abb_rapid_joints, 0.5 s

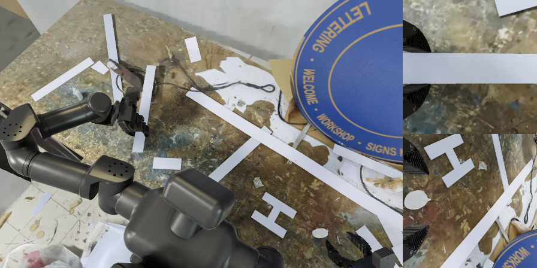R joints 49 -34 -68 -127 -25 29 82, 248 -445 133, 51 57 -64, 74 -67 0, 75. L joints -61 106 -72 -128 156 34 64, 276 412 62, 12 6 -99, 45 -89 0, 44. Camera -52 -77 1133, 38 21 -90, 48 -87 0
T_ROB_R: MoveAbsJ [49.4,-33.9,-67.8,-127.0,-25.0,29.1,81.6], vmax, fine, tool0;
T_ROB_R: g_MoveTo 74.7;
T_ROB_L: MoveAbsJ [-61.3,106.2,-71.9,-128.5,155.9,34.1,63.6], vmax, fine, tool0;
T_ROB_L: g_MoveTo 44.1;

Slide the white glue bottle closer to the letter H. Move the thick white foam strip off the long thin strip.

T_ROB_R: g_MoveTo 75.6;
T_ROB_L: MoveAbsJ [-62.8,90.3,-66.0,-106.4,151.4,54.5,63.8], vmax, fine, tool0;
T_ROB_L: g_MoveTo 0.0;
